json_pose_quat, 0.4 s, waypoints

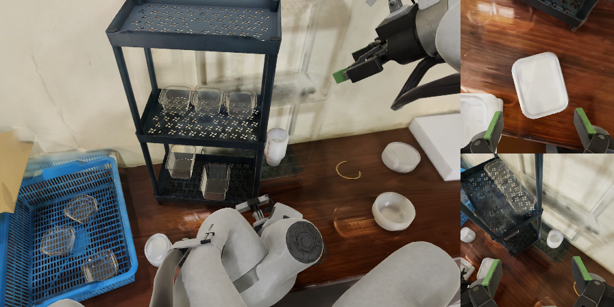R 421 -348 521, 52 48 -71, 67 -74 0, 90. L 233 -134 118, 41 10 -91, 25 -97 1, 91. Camera -117 -2 925, 64 -12 -76, -18 -98 0
{"right": {"position": [0.421, -0.348, 0.521], "rotation": [0.139, -0.862, -0.334, -0.356], "gripper": 0.090}, "left": {"position": [0.233, -0.134, 0.118], "rotation": [0.024, -0.969, -0.122, -0.213], "gripper": 0.091}}

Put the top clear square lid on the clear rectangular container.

{"right": {"gripper": 0.091}, "left": {"position": [0.251, -0.150, 0.064], "rotation": [0.097, -0.943, -0.206, -0.243]}}
